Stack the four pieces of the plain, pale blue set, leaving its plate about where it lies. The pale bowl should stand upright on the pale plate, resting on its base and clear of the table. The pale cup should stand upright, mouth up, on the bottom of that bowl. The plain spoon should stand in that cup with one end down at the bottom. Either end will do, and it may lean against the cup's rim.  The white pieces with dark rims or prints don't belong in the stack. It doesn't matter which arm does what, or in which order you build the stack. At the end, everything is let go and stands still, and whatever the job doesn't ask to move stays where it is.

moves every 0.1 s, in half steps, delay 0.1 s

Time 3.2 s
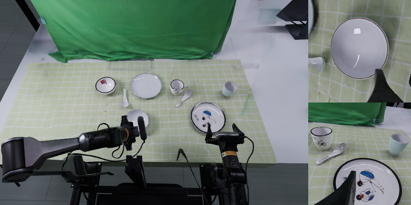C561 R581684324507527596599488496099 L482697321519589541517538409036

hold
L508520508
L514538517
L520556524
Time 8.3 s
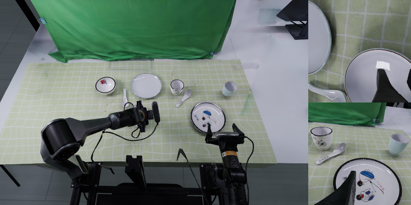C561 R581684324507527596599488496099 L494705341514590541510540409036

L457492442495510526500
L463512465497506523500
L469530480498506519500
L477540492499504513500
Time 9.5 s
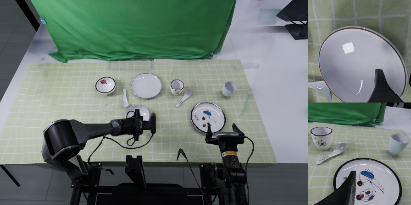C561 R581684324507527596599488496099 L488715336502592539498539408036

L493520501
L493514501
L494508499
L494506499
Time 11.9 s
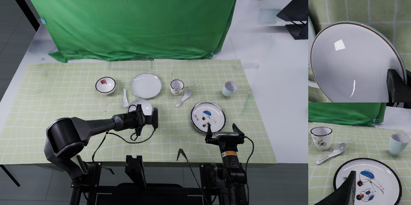C561 R581684324507527596599488496099 L491708343501592539498539408006

L534470582
L531476585
L528476588
L525476589
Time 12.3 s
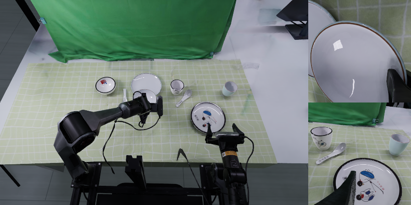C561 R581684324507527596599488496099 L496707357501592538499538408006

L521476589
L516476590
L513478591
L508478562
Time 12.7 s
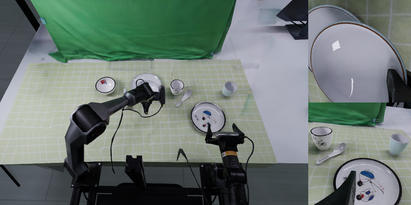C561 R581684324507527596599488496099 L498707371500593538498538407006

L505478554504500495495
L503478554504498495495
L507476555505500493495
L505476550504500495495
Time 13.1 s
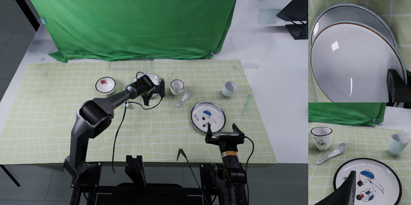C561 R581684324507527596599488496099 L498708380500593538498538407006

L503476543504500495495
L504476530504500495495
L505480524505500493495
L507482520505500493495
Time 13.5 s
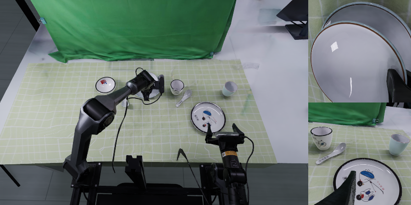C561 R581684324507527596599488496099 L497709384500593537498537407006

L508486521505500493495
L509484524507500494495
L509484524508500492495
L509482524508500492495
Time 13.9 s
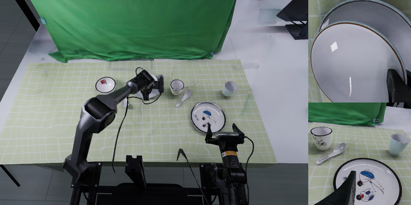C561 R581684324507527596599488496099 L496711386499593536498536407006

L513476521508502492495
L512472518508502492495
L513470514508502492495
L513470514508500491495
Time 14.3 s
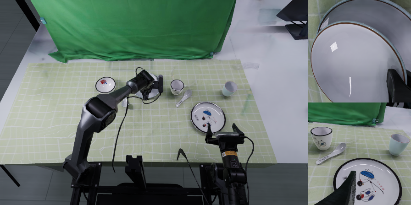C561 R581684324507527596599488496099 L496712386499593536497536407006

L513470514508500491495
L513470514508500492495
L511472511508500492495
L508476508506500496495
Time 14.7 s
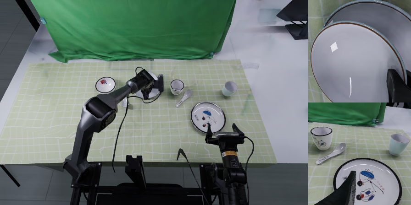C561 R581684324507527596599488496099 L497710388501593538498538407006

L505486504
L501492503
hold
hold
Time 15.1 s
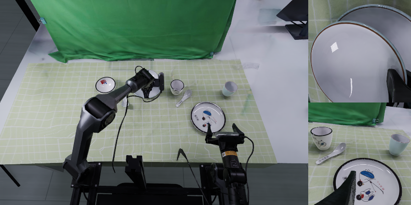C561 R581684324507527596599488496099 L498709388502592539498539408006

hold
L495512496
L492520492
L491526490
L491528492
L492526494
L493522497
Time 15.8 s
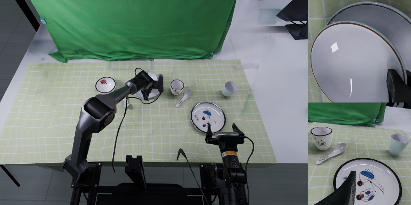C561 R581684324507527596599488496099 L497712387503592538499539408006

L494522499
L496522500
L496520500
L496518500
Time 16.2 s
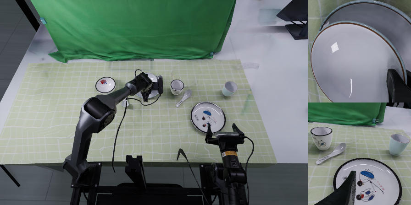C561 R581684324507527596599488496099 L497714387503592539499539408006

L494516499
L494514499499500502521
L494514498498500504521
L493516497498500504514
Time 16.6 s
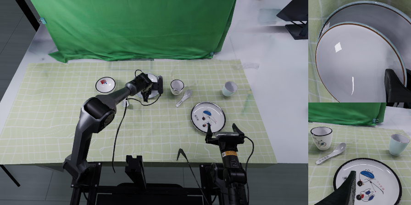C561 R581684324507527596599488496099 L497714387504591540499540409025

L491516496
L493516495
L495512496
L497510497
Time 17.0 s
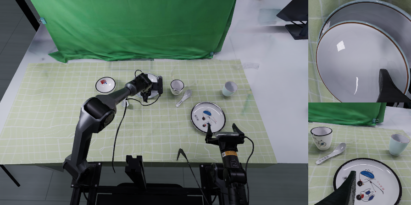C561 R581684324507527596599488496099 L497714387503591540499540409025

L497510497
L497508497
L497506497
hold
hold
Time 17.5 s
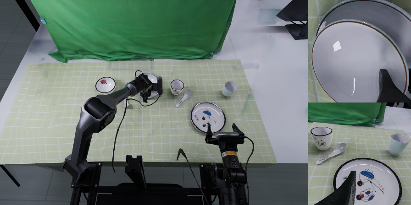C561 R581684324507527596599488496099 L497715386503592540499540408025

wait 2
R507484509486502496500 L499478493
R512466518475504493500 L498456484
R519452536467504490500 L493428471
R525446548463502489500 L490408463501502498500
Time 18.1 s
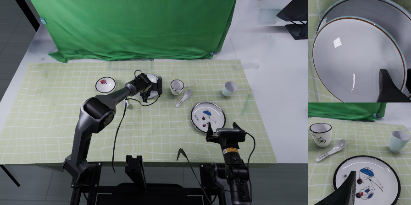C561 R582680327508538592599487497099 L495711385502592540500540408025

R528458558465500490500 L481410453500508496540
R529466560468498493500 L473422447501514494540
R523476553473496497500 L469438450501514494540
R523482558478492501500 L465446450501516492539
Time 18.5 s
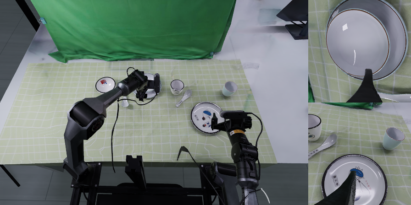C561 R587674336511554583598481499099 L491698378505591540496540409073

R526488561479492504500 L460448450505516489526
R531488565480492502500 L459448448507516488509
R534494569481492505500 L458450445510516487500
R539500571482494506500 L458454441512516488500
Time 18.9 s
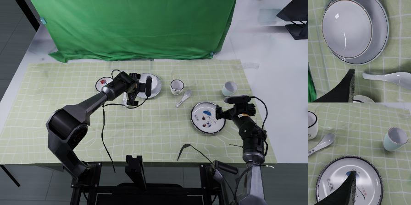C561 R591672346507564576598483505099 L482690369512590541491542410098

R541504572482492506500 L458458441512516488500
R544510571484492506500 L460466441514516488500
R548514571486490507500 L462472440514514488500
R549518569488490508500 L466476442514514488500
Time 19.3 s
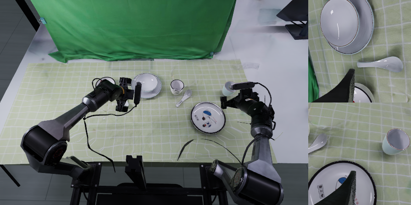C561 R599675358502573569599487511099 L474685359519587545486548413098

R550522565492490509500 L474480454513510490500
R551526563493492510500 L481484464512508492500
R550530561494492508500 L485488470510506491500
R547530553496492509500 L493490482507504494500
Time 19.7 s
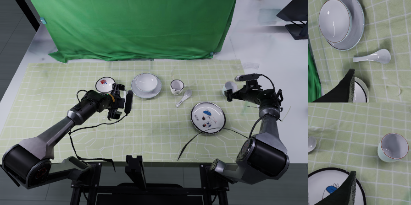C561 R607680369495576565598493516099 L468684351524584549484553417098

R543528542499492508500 L501492492504504495500
R535522535499494506500 L507492499504502495500
R529516530499494506500 L506492501
R523512523500496504500 L506492501
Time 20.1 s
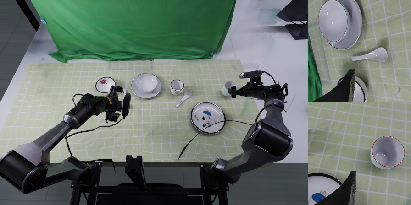C561 R614685375491577563598496519099 L468684350525583549483554418098

R520510519500496504500 L506490501
R515508515 L506492501
R514506513 L504496502
R512506512500498504500
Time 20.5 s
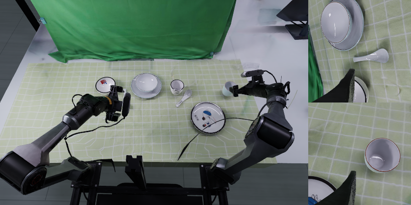C561 R617687377489577563598497520099 L468683350527582550484555418098

R512506512
R512506512502498505500
R509504508
R505500504
